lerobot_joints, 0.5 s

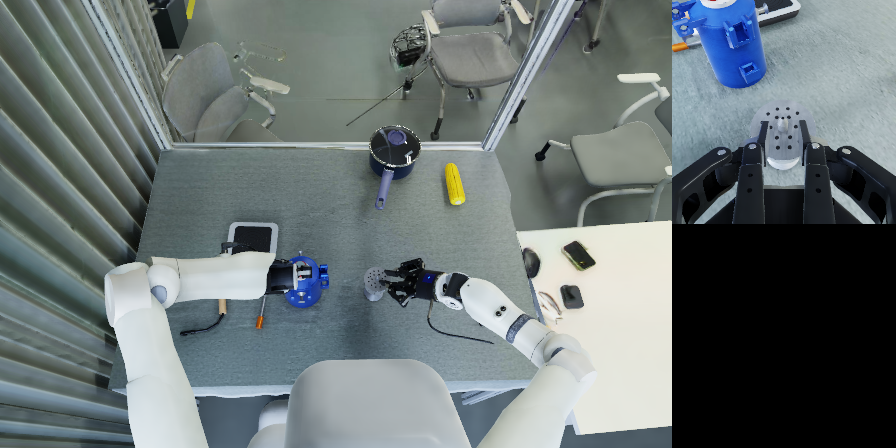R joints -51 -44 80 -79 33 -22 12, 459 -147 140, 40 69 -61, 87 -50 0, 29. L joints -97 23 -118 -101 73 56 9, 457 116 215, 46 1 -89, -3 100 0, 47. Camera 45 15 1211, 48 -3 -88, -3 -100 1
{"right_j1.pos": -51.3, "right_j2.pos": -43.7, "right_j3.pos": 79.8, "right_j4.pos": -79.2, "right_j5.pos": 32.8, "right_j6.pos": -22.2, "right_j7.pos": 11.7, "right_grip.pos": 33, "left_j1.pos": -96.6, "left_j2.pos": 22.9, "left_j3.pos": -118.0, "left_j4.pos": -100.7, "left_j5.pos": 73.2, "left_j6.pos": 55.6, "left_j7.pos": 9.1, "left_grip.pos": 53}

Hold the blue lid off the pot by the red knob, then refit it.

{"right_j1.pos": -51.3, "right_j2.pos": -43.7, "right_j3.pos": 79.8, "right_j4.pos": -79.2, "right_j5.pos": 32.8, "right_j6.pos": -22.2, "right_j7.pos": 11.7, "right_grip.pos": 33, "left_j1.pos": -99.8, "left_j2.pos": 11.7, "left_j3.pos": -125.7, "left_j4.pos": -89.3, "left_j5.pos": 78.5, "left_j6.pos": 48.1, "left_j7.pos": 2.1, "left_grip.pos": 53}
